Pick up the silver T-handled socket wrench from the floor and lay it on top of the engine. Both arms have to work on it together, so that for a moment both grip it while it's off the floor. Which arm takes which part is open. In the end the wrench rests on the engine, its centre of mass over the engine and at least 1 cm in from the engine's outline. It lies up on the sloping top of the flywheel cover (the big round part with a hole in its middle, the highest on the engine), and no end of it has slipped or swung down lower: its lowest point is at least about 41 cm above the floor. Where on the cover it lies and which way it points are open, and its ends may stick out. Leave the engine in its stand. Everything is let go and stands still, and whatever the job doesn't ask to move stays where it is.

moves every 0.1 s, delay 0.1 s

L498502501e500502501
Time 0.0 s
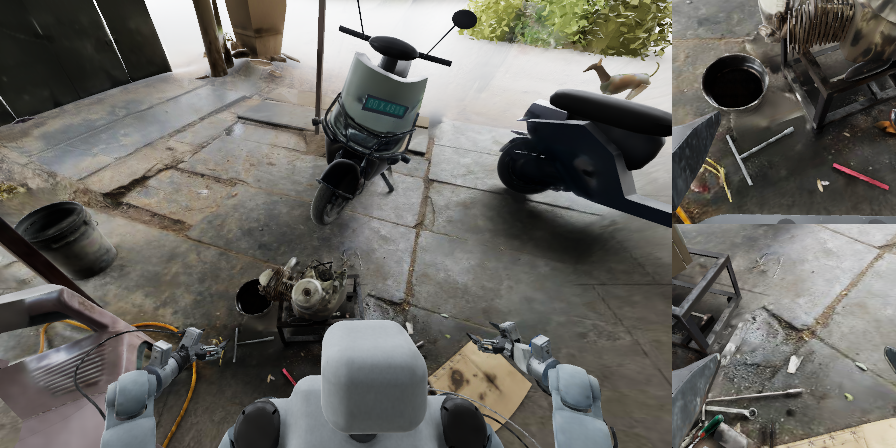C545 R627736355469558576592500538102e623705213 L402738350529561574593498464101e409705210

L491509505500497498500e499507503
L481519511501493496500e498513506
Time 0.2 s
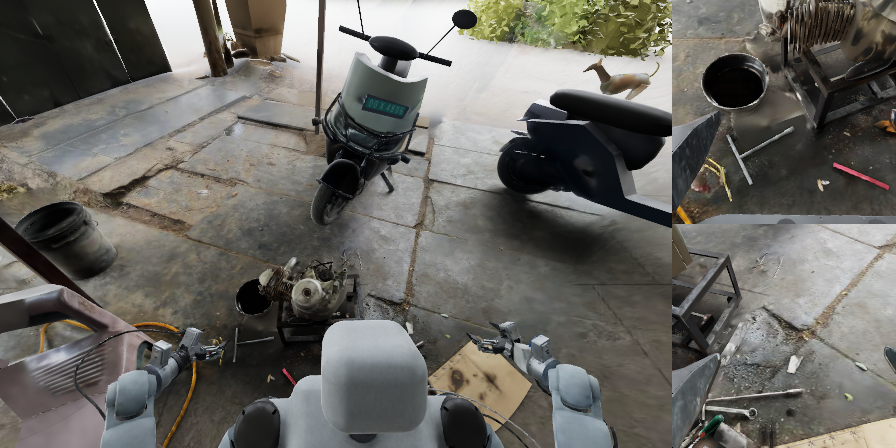C545 R627736355469558576592500538102e623705213 L401739351529561574594497465101e409705210

L473531516501490495500e498520509
L469544519500488494500e497525513
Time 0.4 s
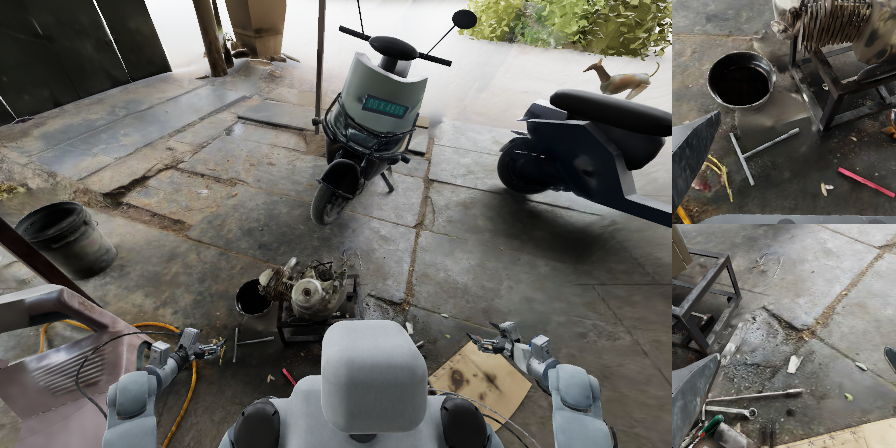C545 R627736355469558576592500538102e623705213 L396743353526560576595495471101e409708212

L467557521498486493500e496529517
L468569521497486493500e495531521
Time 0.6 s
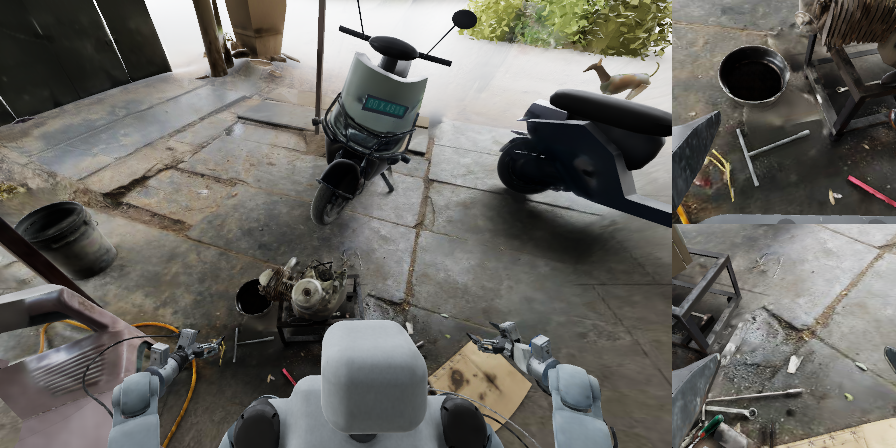C545 R627736355469558576592500538102e623705213 L390753357522559578597491479101e408713215

L472580521495486494500e495532525
L478589519492487495500e495532528
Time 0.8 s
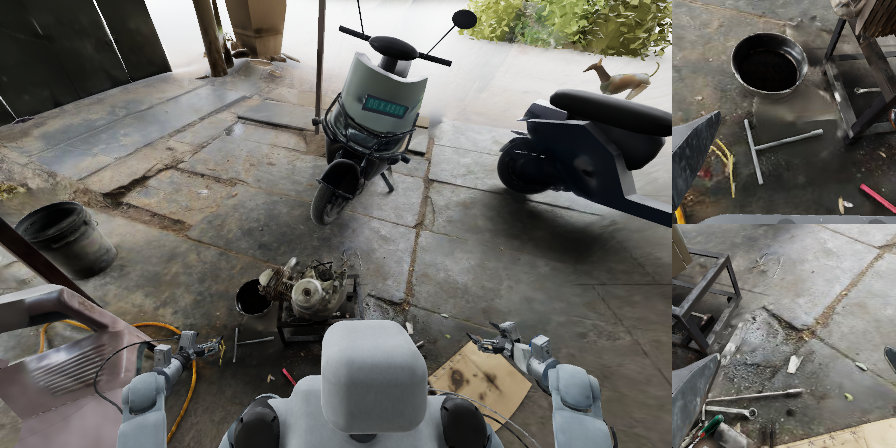C545 R627736355469558576592500538102e623705213 L383767361516560578599487490101e407719219

L486594518491489496500e494531531
L492596515489490498500e494529533
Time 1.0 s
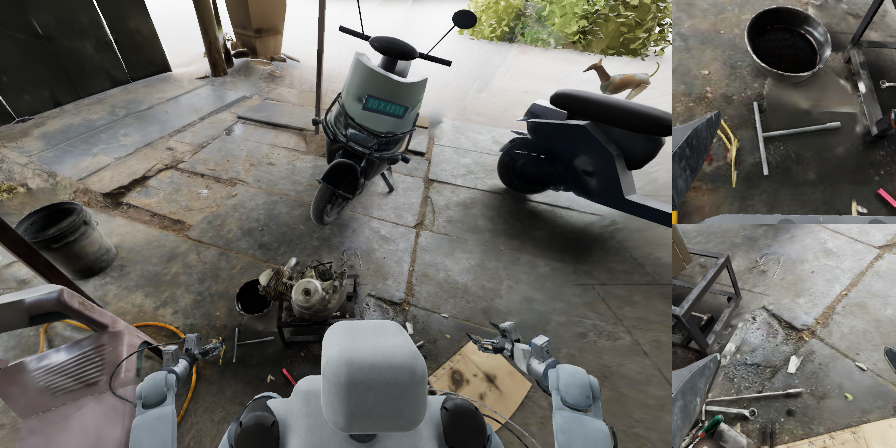C545 R627736355469558576592500538102e623705213 L379785365511564576599484499101e406726225

L497595510488492501500e495526534
L501588507488494503500e495523534
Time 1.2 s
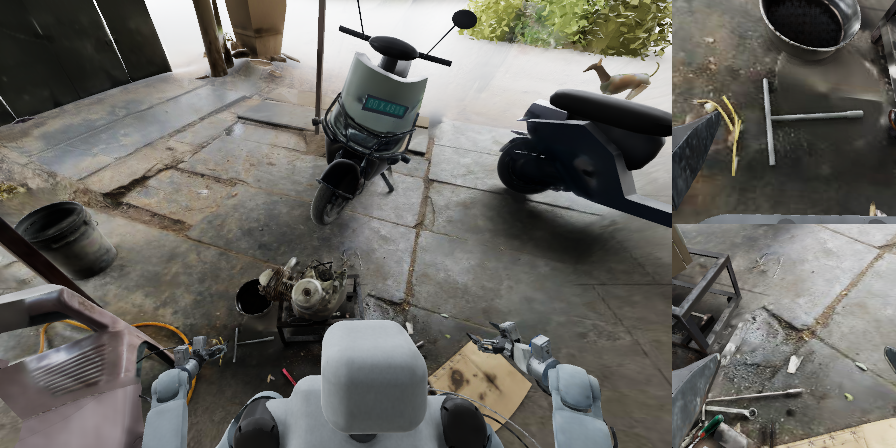C545 R627736355469558576592500538102e623705213 L377805368506570571598484508101e405731231

L501580504488495504500e495519533
L500569502488497506500e495515531
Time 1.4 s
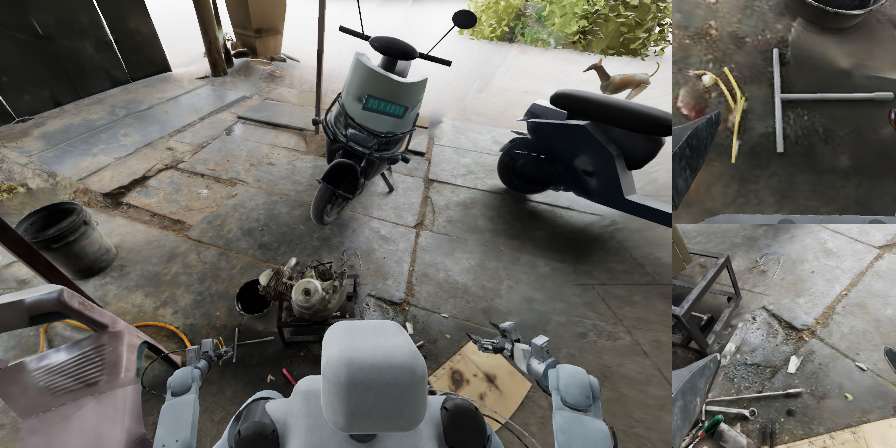C545 R627736355469558576592500538102e623705213 L377822369501576565598487513101e404735238

L499556500490499507500e496512528
L498543499492499506500e497509522
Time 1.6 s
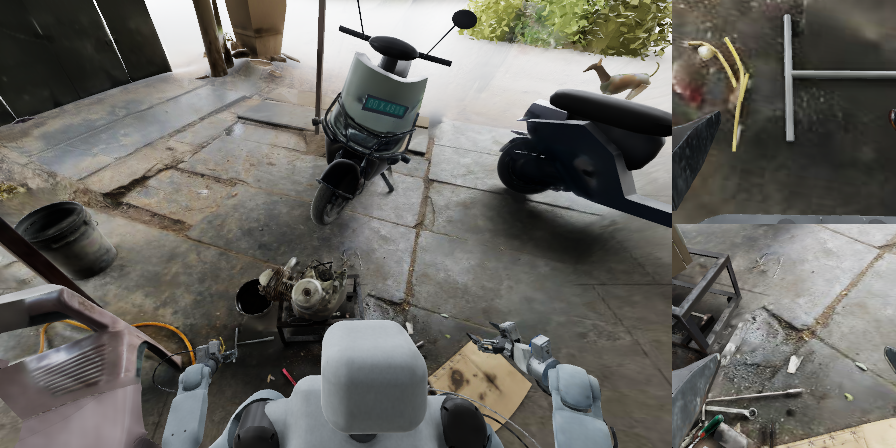C545 R627736355469558576592500538102e623705213 L377835369497581559598493516101e403738243

L497531498494499505500e498506517
L497517499497500503500e498503510
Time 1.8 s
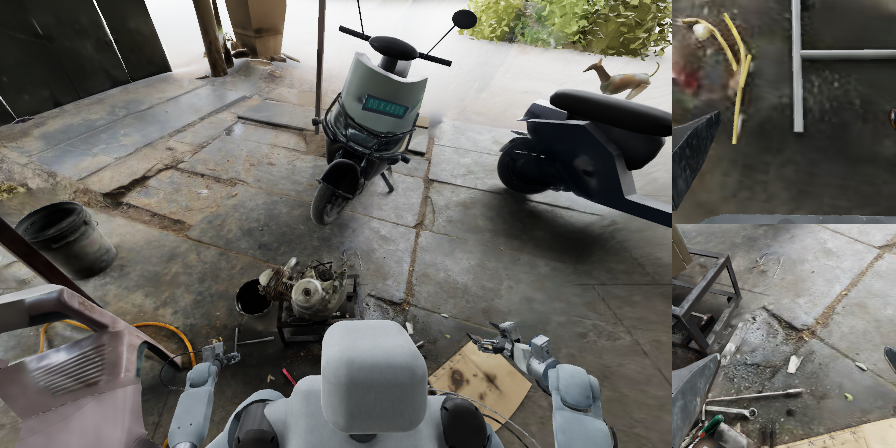C545 R627736355469558576592500538102e623705213 L377843368493583555599497517101e402740247

L498507500e499501504
L498501500
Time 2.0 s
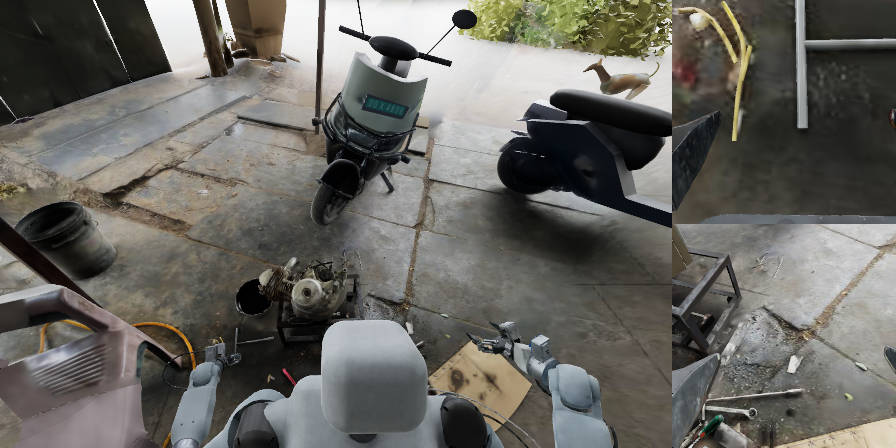C545 R627736355469558576592500538102e623705213 L376846368492584553599499517101e402741249

hold
hold
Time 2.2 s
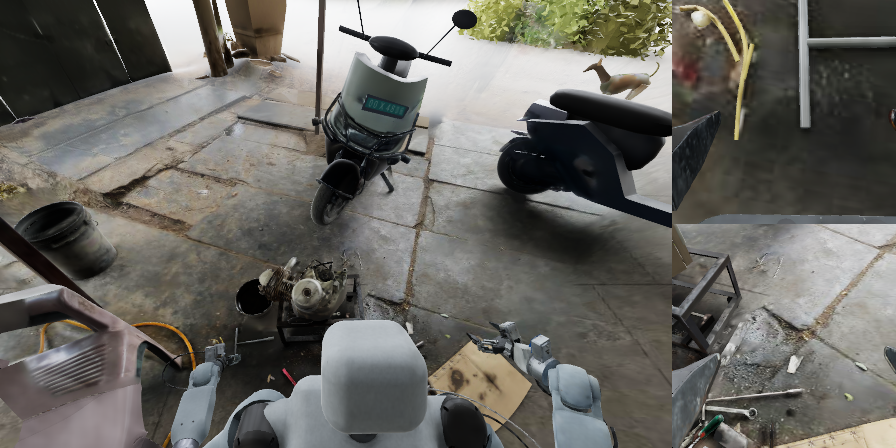C545 R627736355469558576592500538102e623705213 L376846368492584553599499517101e402741249

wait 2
L501504502501500500486
L501509503502500501486
L503513502503499500475
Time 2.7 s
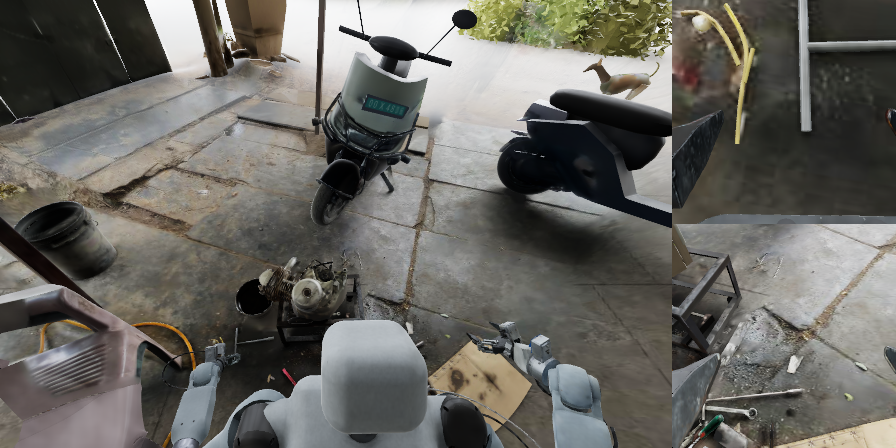C545 R627736355469558576592500538102e623705213 L376846369491583554599500516094e402741249

L504514501503499500483
L503514501503500500475e501502503
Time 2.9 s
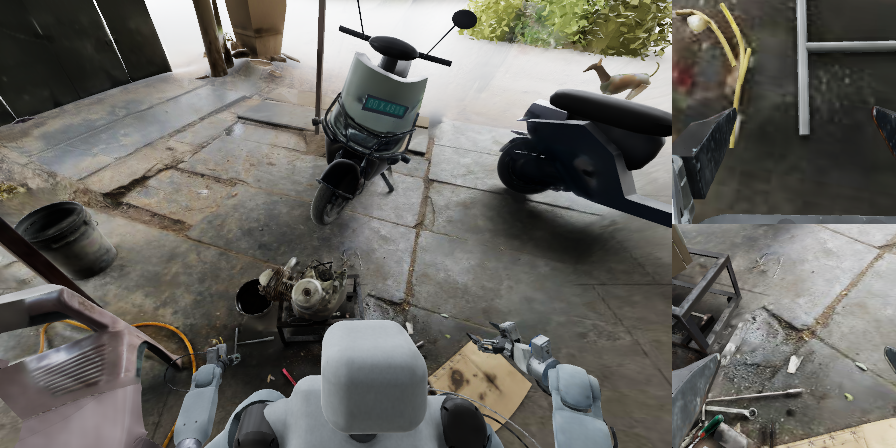C545 R627736355469558576592500538102e623705213 L377849369490582556599500517080e403742250

L503514501503500500483e500502504
L500514500502499501476
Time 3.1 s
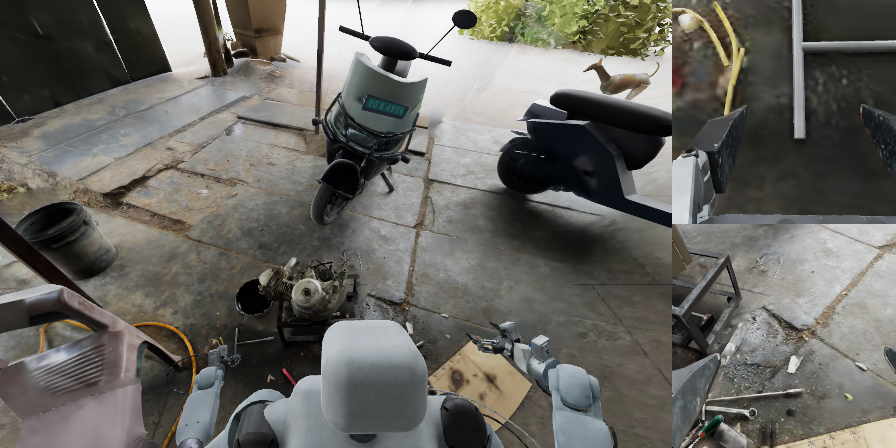C545 R627736355469558576592500538102e623705213 L377851370491581559599499517067e404743250

L501513501502499500484
L502513502502500500481
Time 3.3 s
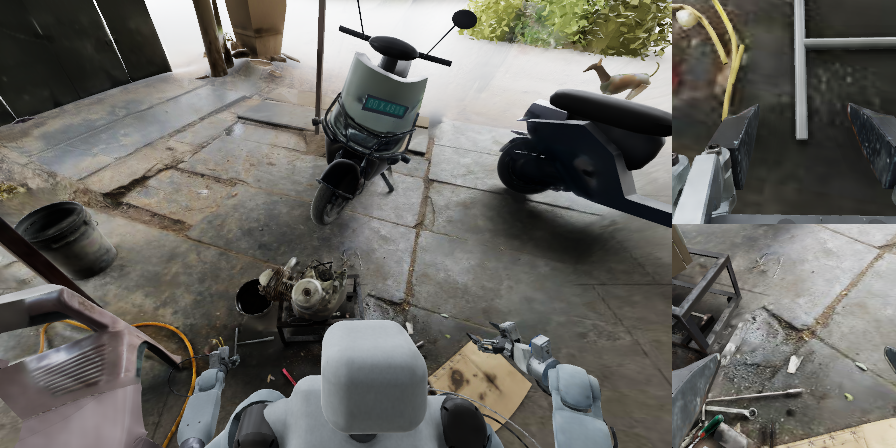C545 R627736355469558576592500538102e623705213 L377853370490579560599500517053e404744251

L501513502502500500488
L502514502501499500489
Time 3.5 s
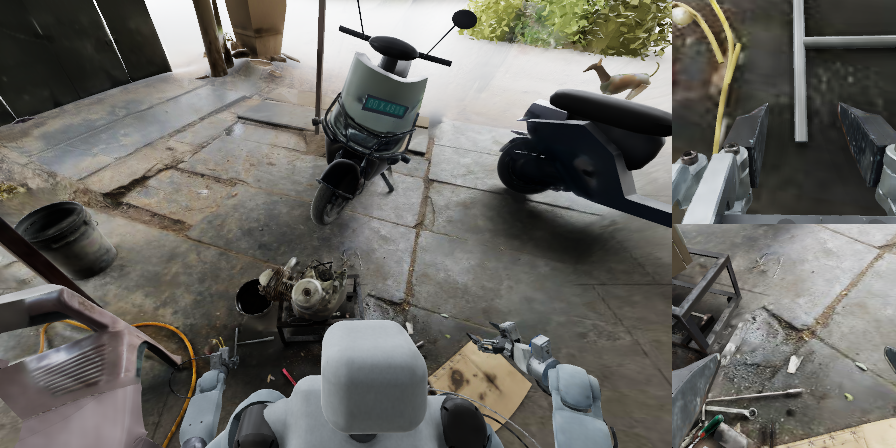C545 R627736355469558576592500538102e623705213 L378856371490578561599500517042e405745252

L501514503500499500494
L500512505500500500495
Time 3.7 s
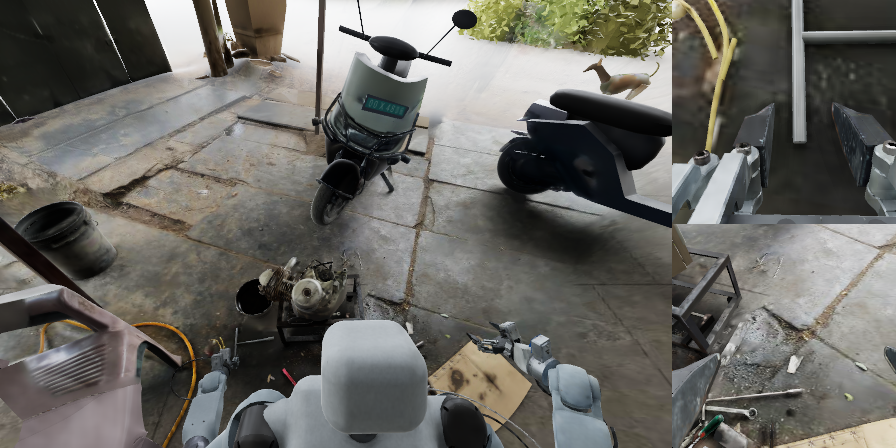C545 R627736355469558576592500538102e623705213 L378858371490578562598499517036e406747253

L499512505
L499513504
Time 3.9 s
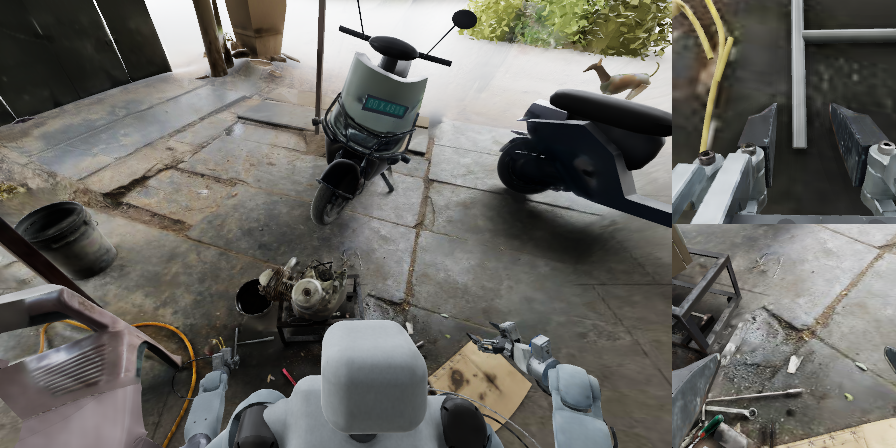C545 R627736355469558576592500538102e623705213 L378860372490578562599500517033e407748255

L500513503
L500510503
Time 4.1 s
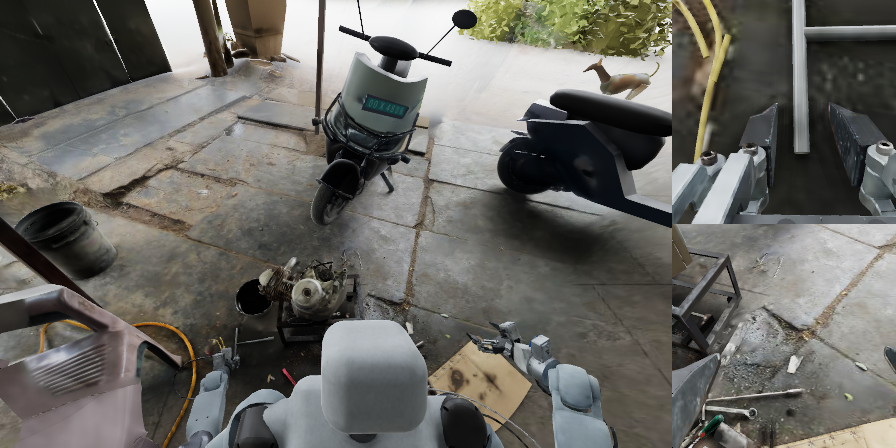C545 R627736355469558576592500538102e623705213 L377862373490578562599500517033e408749257

L501507502
L501504501500500500467
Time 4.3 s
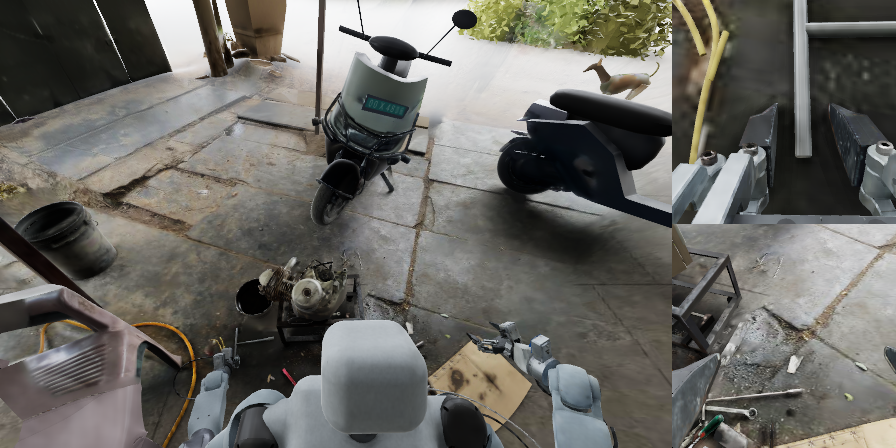C545 R627736355469558576592500538102e623705213 L377864374489578562598500517033e408750259

L501503500500500500467
L501502499500500499477
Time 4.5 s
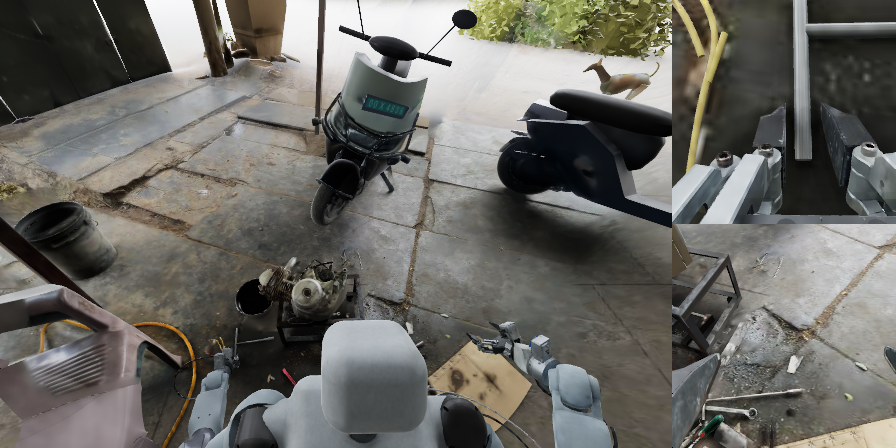C545 R627736355469558576592500538102e623705213 L377864374489578562599500517016e408750259

L502502499500500499490
L502502499500500500490
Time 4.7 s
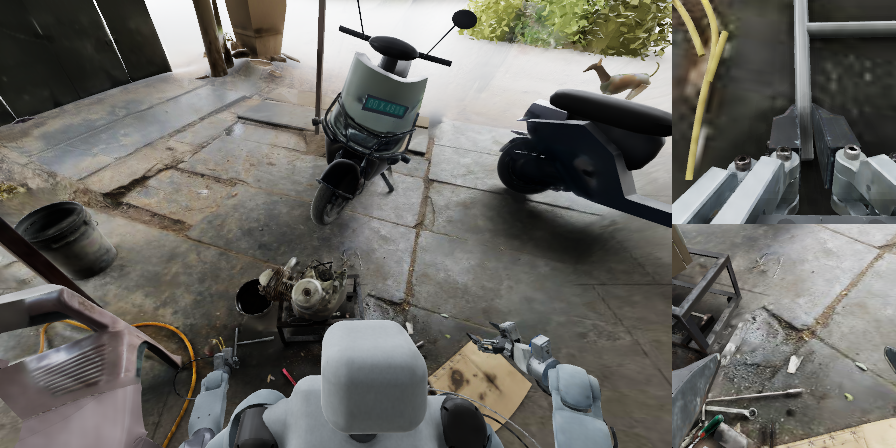C545 R627736355469558576592500538102e623705213 L377864374490578562599500517010e408750259

L502502499500500500490
L502497499
L502492499
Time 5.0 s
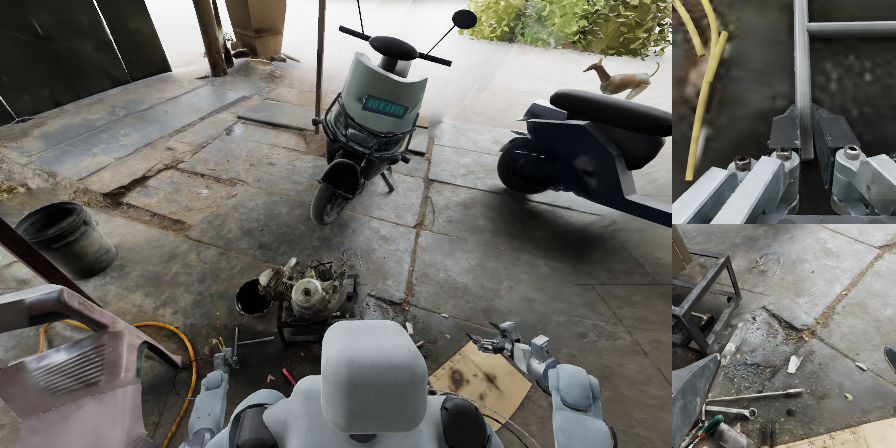C545 R627736355469558576592500538102e623705213 L377864374490578562599500517010e408750259

L501488500
L499485502
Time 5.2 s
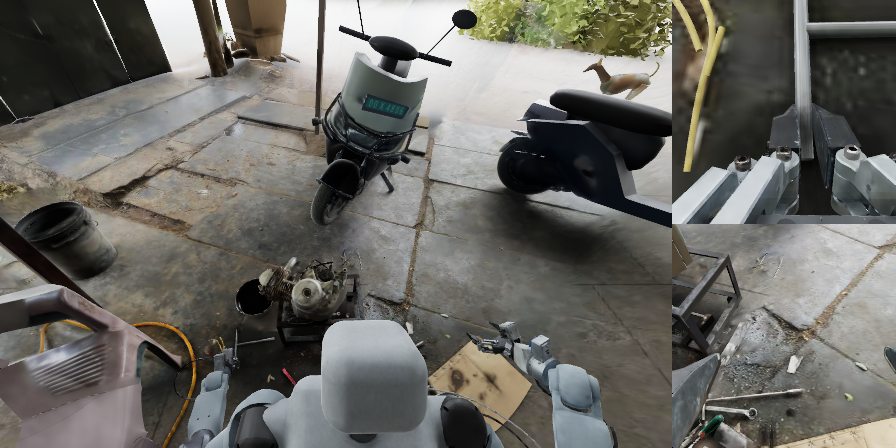C545 R627736355469558576592500538102e623705213 L378863373490578561599499517010e408749258

L500485501
L502486499
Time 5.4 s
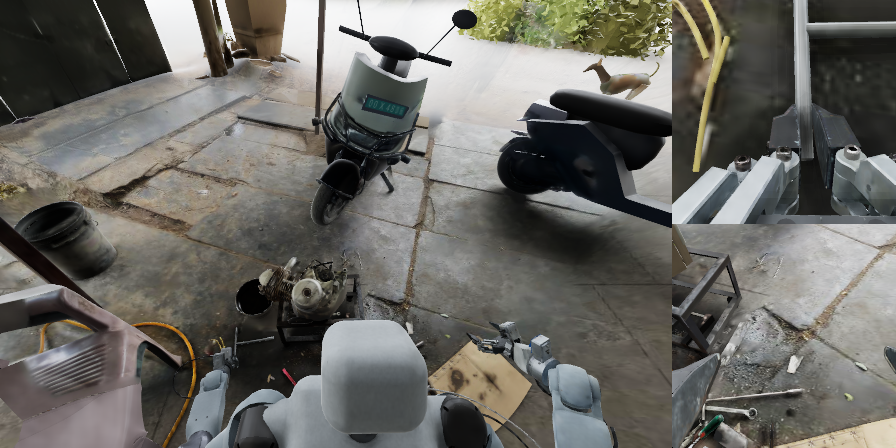C545 R627736355469558576592500538102e623705213 L378861373490578562599499517010e407748256

L502486499
L502486499
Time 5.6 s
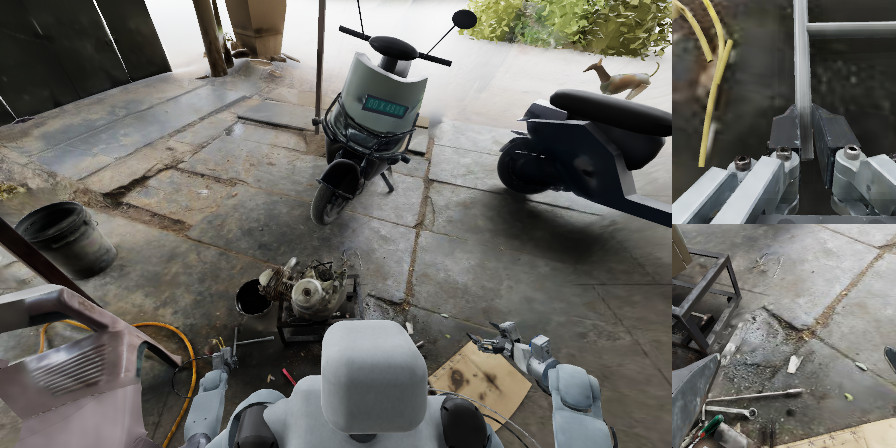C545 R627736355469558576592500538102e623705213 L378859372490578561599499517010e406747254

L502486499
L502486498
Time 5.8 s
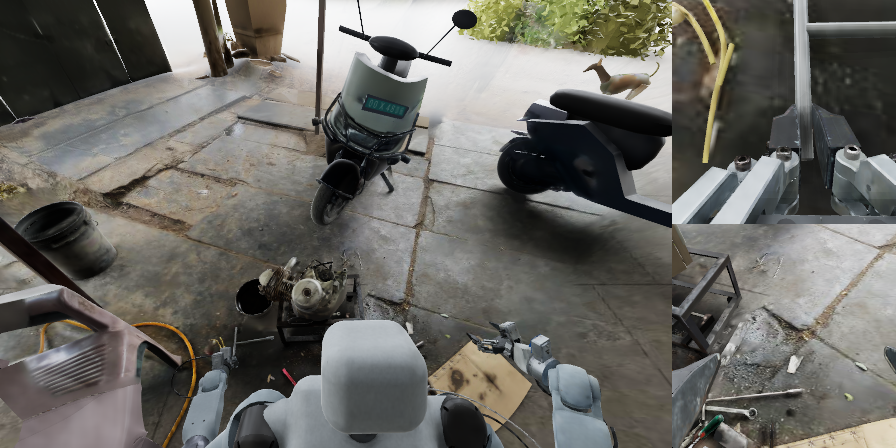C545 R627736355469558576592500538102e623705213 L378856372490578561599499517010e406746253

L502490500
L500495502
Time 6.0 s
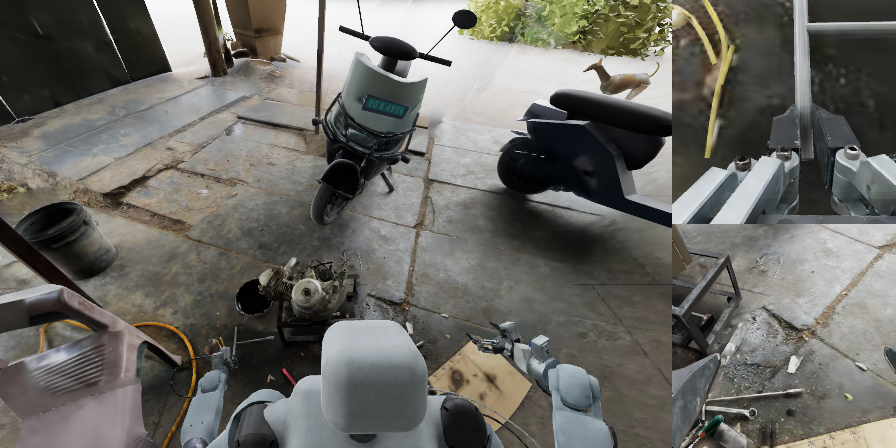C545 R627736355469558576592500538102e623705213 L379855371490578561599499517010e406745251

L500498502
L499498502
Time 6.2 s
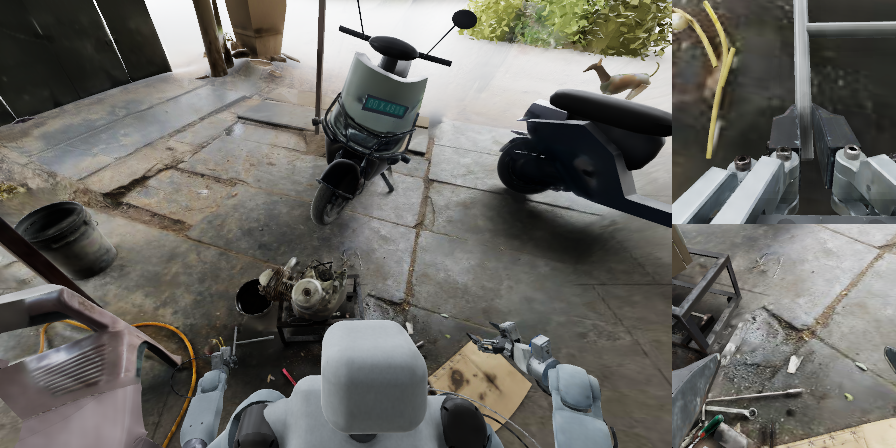C545 R627736355469558576592500538102e623705213 L379854371490578562599499517010e405745251

L499498502
L499498502
L499499502
L499499502
L500498502
L500498502
L500498502
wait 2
L498494501e499499498
L495480502502499499490e497494492
L491460504505499499490e494486483
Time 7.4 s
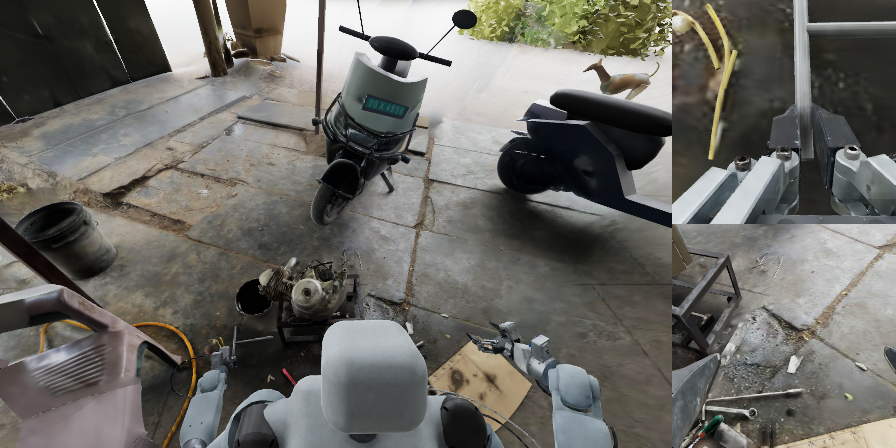C545 R627736355469558576592500538102e623705213 L378852371490578562598499517010e405744250

L489438507508501500490e491478476
L492418510510503501490e489471471
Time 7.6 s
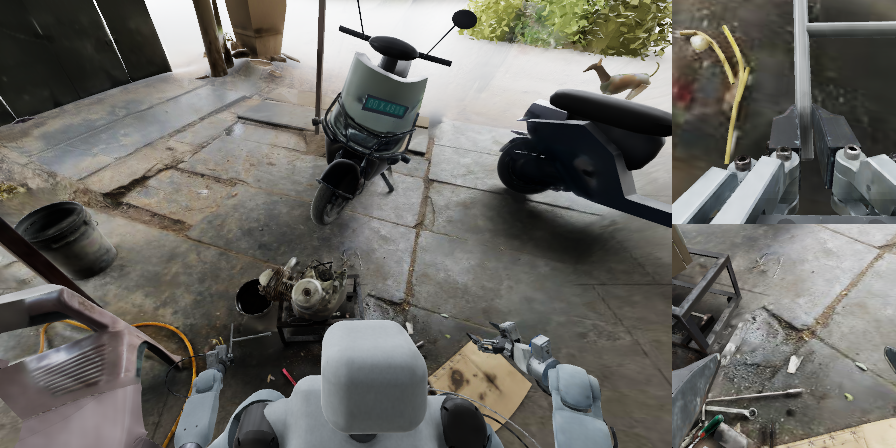C545 R627736355469558576592500538102e623705213 L376843372490576565598498518010e404741246

L500401513512506502490e487464469
L514389516512509502490e486458470
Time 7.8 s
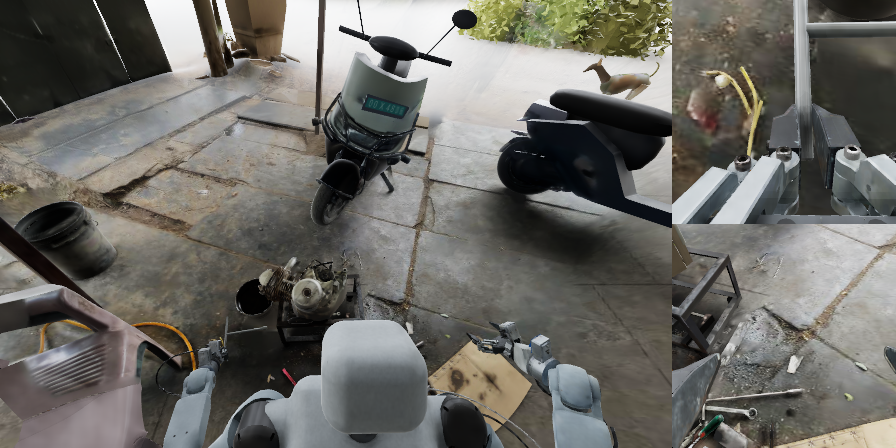C545 R627736355469558576592500538102e623705213 L374826374491571570599497516010e401735240

L531384516511513503490e486454473
L551383516511517504490e486452478
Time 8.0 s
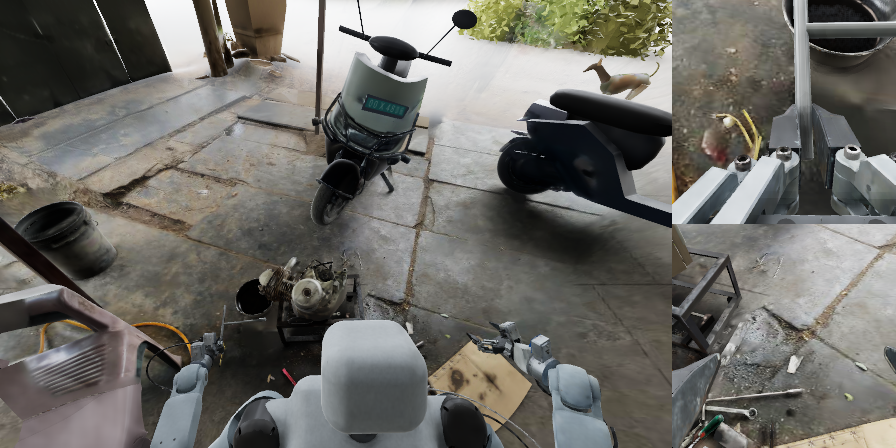C545 R627736355469558576592500538102e623705213 L377804376494565576600498509010e398726235

L571392511509520504490e487451483
L586405504507522505490e487453489
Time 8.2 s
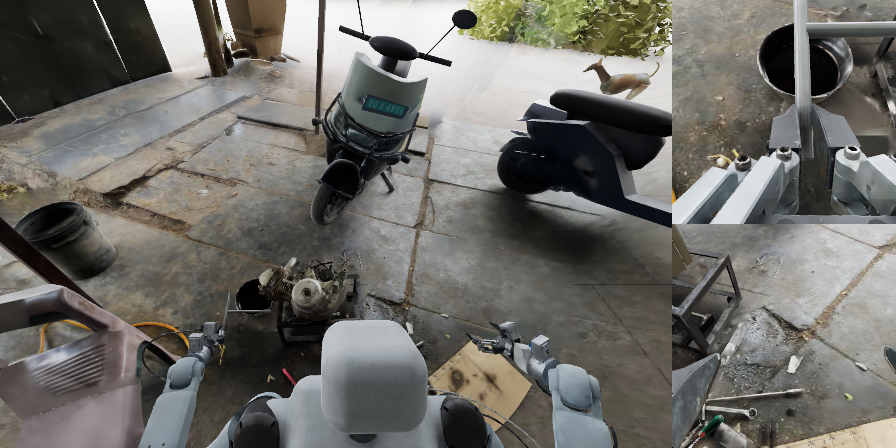C545 R627736355469558576592500538102e623705213 L388781380502559581600500497010e396717231

L594422496505523504490e489456493
L594439489503522503490e490462498
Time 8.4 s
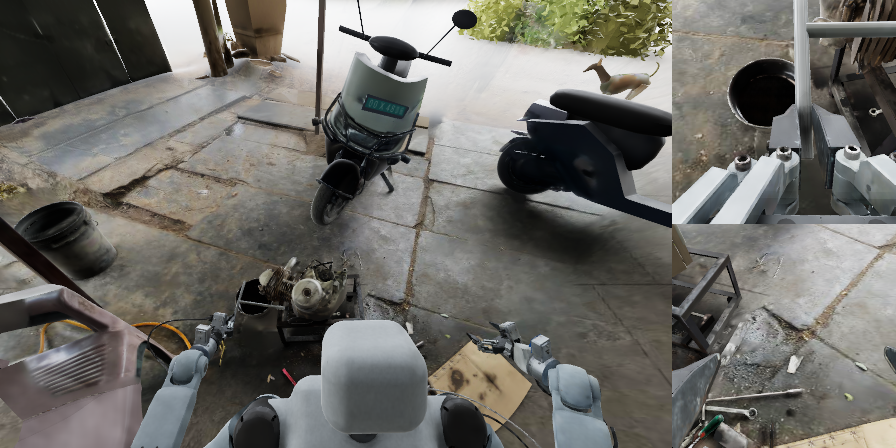C545 R627736355469558576592500538102e623705213 L405763380513556582598504482010e393708229

L584456484501519503490e492469501
L566471484501516502490e494477502
